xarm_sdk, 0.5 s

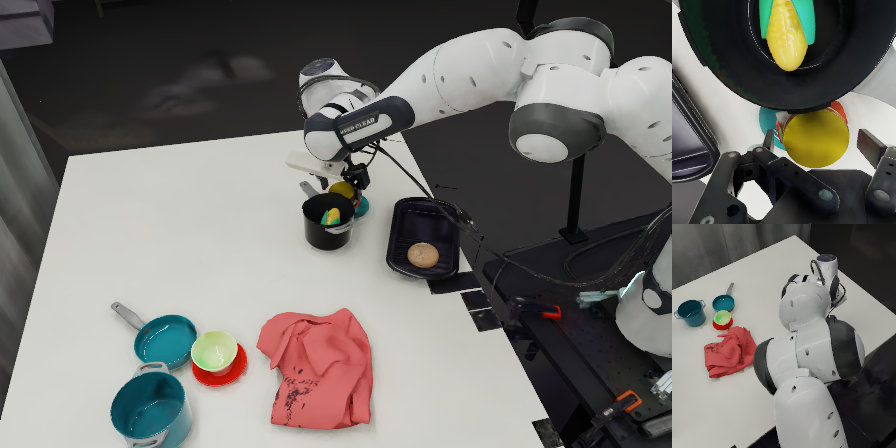R 425 -556 42, -16 -1 -99, 62 -78 -9, 88. Camera 786 352 866, -26 -68 -69, -93 36 0
arm.set_servo_cartesian([425.1, -556.4, 41.9, -174.7, 7.7, 39.6])
arm.set_gripper_position(849)

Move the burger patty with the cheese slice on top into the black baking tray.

arm.set_servo_cartesian([424.4, -555.3, 43.9, -174.7, 7.6, 39.7])
arm.set_gripper_position(850)
